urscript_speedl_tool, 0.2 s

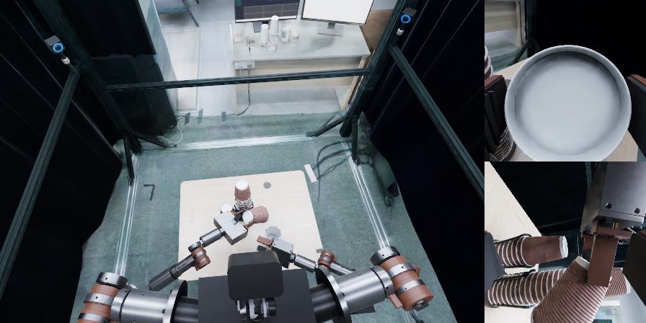R 50 1225 328, -89 13 43, -2 -97 24, 72. L -6 1212 450, 78 30 55, 61 -20 -76, 65. Camera 1514, -2 85 53, 100 3 0

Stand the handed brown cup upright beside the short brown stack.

speedl(in_tool([-0.021, 0.046, 0.079, -0.21, 0.00, 0.56]), a=5) # right
rq_move(0) # right
speedl(in_tool([-0.073, 0.019, -0.050, -0.18, 0.99, -0.08]), a=5) # left
rq_move(37) # left
